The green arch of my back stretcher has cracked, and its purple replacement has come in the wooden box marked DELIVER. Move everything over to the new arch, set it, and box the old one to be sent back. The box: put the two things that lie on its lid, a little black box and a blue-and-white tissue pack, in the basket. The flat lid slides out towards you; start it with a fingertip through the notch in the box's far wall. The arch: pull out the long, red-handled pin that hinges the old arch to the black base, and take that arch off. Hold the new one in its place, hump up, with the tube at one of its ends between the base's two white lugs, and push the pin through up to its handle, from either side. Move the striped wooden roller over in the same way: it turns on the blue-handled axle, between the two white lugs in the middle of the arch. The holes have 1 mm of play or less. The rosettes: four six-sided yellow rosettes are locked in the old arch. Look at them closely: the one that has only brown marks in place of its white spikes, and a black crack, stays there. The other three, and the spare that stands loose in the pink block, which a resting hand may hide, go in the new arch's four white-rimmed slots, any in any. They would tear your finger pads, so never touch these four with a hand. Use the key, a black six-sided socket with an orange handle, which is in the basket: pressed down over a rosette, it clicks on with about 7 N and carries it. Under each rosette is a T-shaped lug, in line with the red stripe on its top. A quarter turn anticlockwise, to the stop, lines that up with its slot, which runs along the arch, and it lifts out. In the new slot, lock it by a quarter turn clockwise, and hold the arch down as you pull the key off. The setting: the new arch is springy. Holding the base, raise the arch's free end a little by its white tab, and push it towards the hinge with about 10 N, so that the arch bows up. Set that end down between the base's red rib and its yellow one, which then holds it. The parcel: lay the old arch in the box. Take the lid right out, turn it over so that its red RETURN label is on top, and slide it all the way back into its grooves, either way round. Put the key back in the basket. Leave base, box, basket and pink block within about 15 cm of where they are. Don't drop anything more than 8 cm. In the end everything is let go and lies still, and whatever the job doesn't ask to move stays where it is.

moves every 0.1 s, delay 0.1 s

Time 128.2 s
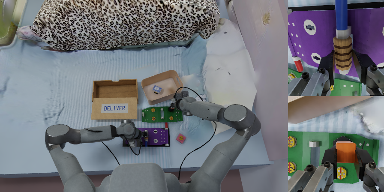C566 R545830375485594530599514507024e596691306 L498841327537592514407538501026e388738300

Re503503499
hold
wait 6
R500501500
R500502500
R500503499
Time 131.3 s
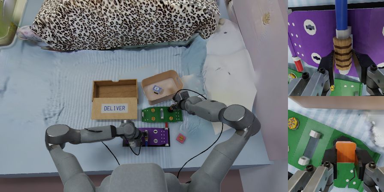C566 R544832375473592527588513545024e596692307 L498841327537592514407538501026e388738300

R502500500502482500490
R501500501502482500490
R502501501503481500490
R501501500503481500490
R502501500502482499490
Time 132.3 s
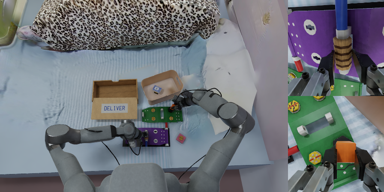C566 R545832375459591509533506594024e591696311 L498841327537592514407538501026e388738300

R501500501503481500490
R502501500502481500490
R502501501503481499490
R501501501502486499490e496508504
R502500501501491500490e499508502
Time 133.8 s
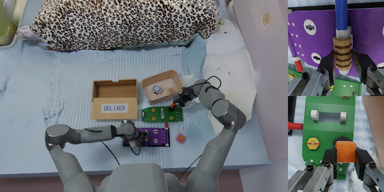C566 R545828376458591497491499600024e587698314 L498841327537592514407538501026e388738300

R501500498
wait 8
R498481496
R496462492
R489468483501501500490
R484487471
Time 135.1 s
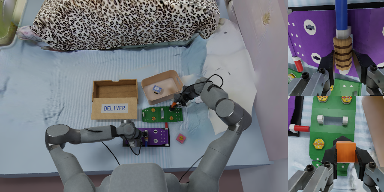C566 R545820374458591498492499600024e589692311 L498841327537592514407538501026e388738300

R482499460498501500490e517488485
R482498462e517492485
R478496465499501501490
R478497466
R486499476
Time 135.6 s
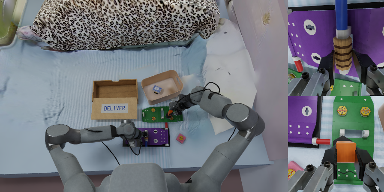C566 R536818356459591498494500600024e596684304 L498841327537592514407538501026e388738300

R488499475499501500490
R486499472
R482498464499501500490e513498488
R487499475e511501491
R485498477
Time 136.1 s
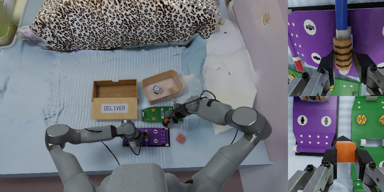C566 R531818344460592498496501600024e600681300 L498841327537592514407538501026e388738300

R484498473500501500490
R481498465
R487498475
R488499476499501501490e508503494
R486499473e509504493
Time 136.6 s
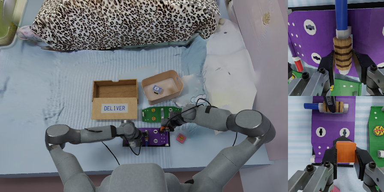C566 R524817331460592498499501600024e602681297 L498841327537592514407538501026e388738300

R482498467499501500490
R486498474
R490505484
R493511491
R494514491
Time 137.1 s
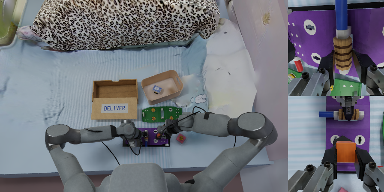C566 R519819321460592498500502600024e604683296 L498841327537592514407538501026e388738300

R494511493
R494509494e501510503
R495507495e501509502
R496506496
R497505497
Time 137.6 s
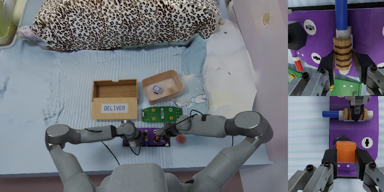C566 R517823318460592498500502600024e603686299 L498841327537592514407538501026e388738300

R497506498
R497507499
R498505501
R499502501
R499500502
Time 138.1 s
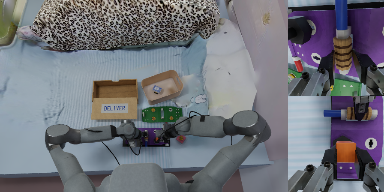C566 R516825317460592498500502600024e603688300 L498841327537592514407538501026e388738300

R498500501
hold
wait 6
R499501500500501501490
R498502500
R499503500
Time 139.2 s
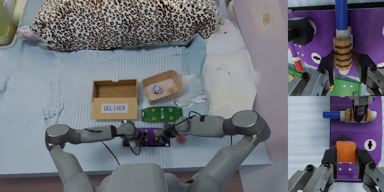C566 R515826318460591498500502600024e602688300 L498841327537592514407538501026e388738300

R500503500
R500503500
R500503500
R500503500
R500504500499500500490
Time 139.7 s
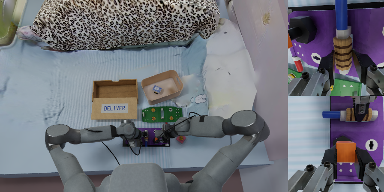C566 R515827318459591498500502600024e602690301 L498841327537592514407538501026e388738300

R500504501
R500504501
R500503499
hold
hold
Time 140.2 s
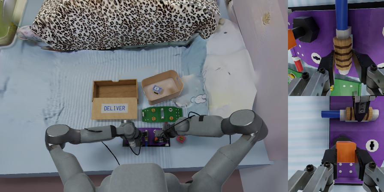C566 R515829318459591498500503600024e602691302 L498841327537592514407537501026e388738300

hold
hold
R500501499500507500490
R500501499500514500490
R501501498499518500490
R501501498498519500490
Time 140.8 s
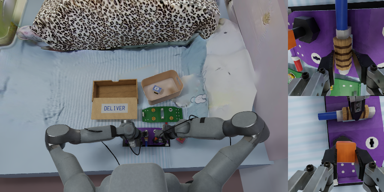C566 R515829318459591503514503599024e604692300 L498841327537592514407537501026e388738300

R501501498498519500490
R501501498498519500490e515517488
R501501499498519500490e514517488
R501500499498519500490
R501501498498519500490
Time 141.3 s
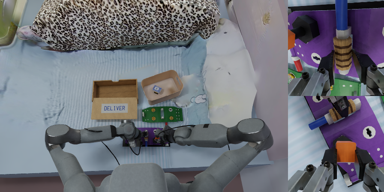C566 R515829318462591514548506588024e610699294 L498841327537592514407537501026e388738300

R500501498498519500490
R500501499497519500490
R501501499497519500490
R501501499498519500490
R501501499498519500490e502518499
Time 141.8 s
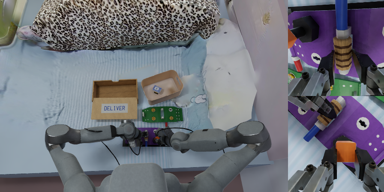C566 R515829318469592523576510565024e612705294 L498841327537592514407537501026e388738300

R500501499498518500490e500519500
R500501499498519500490
R500501499498519500490
R500501499497519500490
R500501499497519500490
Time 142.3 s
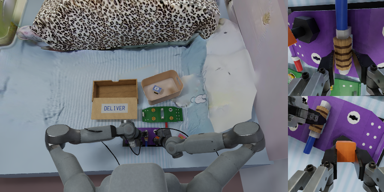C566 R515829318478593529594511533024e610713295 L498841327537592514407537501026e388738300

R500501499498519500490
R500501499498518500490e493519505
R500501499498518500490e493520504
R500501499498516500490
R500501500498514500490
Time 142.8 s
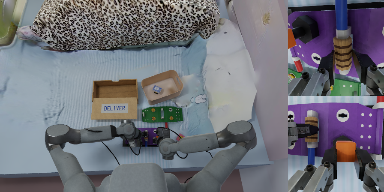C566 R515829318490595531599512497024e606720299 L498841327537592514407537501026e388738300

R500501500499507500490
hold
hold
hold
R500501500500498500490
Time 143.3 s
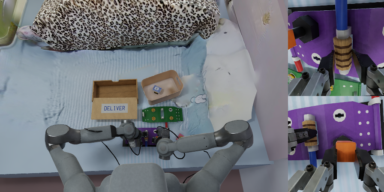C566 R515829318492595531599512490024e605722300 L498841327537592514407537501026e388738300

R499500500500495500490
R500497500500496500490
R501494500
R501491500
R500490501 L498501500
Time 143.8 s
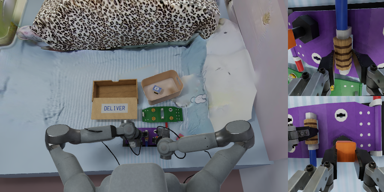C566 R515828317491595530599511494024e606721299 L499841327538592514408538501026e388738300

R504476507 L497502501
R509462512 L496502501
R515472523502498501490e523485475 L496502501
R518489529502497501490e522493474 L496502501
R522499532 L496502501
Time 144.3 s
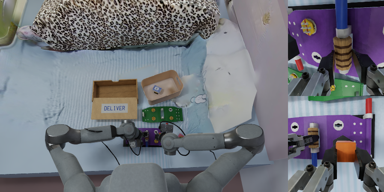C566 R521818324489595530599512498024e613715291 L499840327538591514408538502026e388738300

R522500533501499501490 L496502501
R523499534 L497502501
R525499535501499500490 L497502501
R515499522 L498502501
R515498523502499500490 L498501501
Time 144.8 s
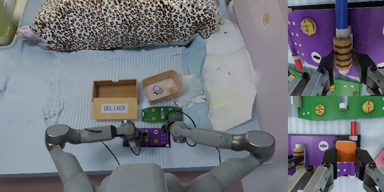C566 R531818337488595530599512500024e619712283 L499841327538592514407538501026e388738300

R517499526
R525500534501499501490e507502488
R516499522e505503492
R517500521
R516500524500498500490
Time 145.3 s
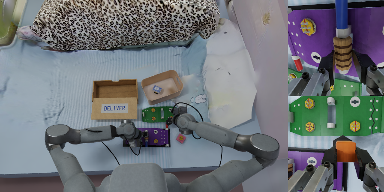C566 R538819347485594529599514504024e621712280 L499841327538592514407538501026e388738300

R521499530
R516498524502500500490
R509505515
R505511509500499501490
R503514505
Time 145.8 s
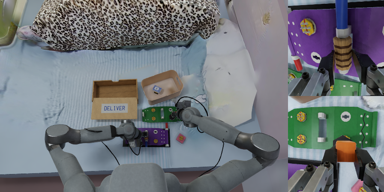C566 R545821357484594531599515506024e620712281 L498841327537592514407538501026e388738300

R504512503
R502510503
R502508503
R502508502
R501505502
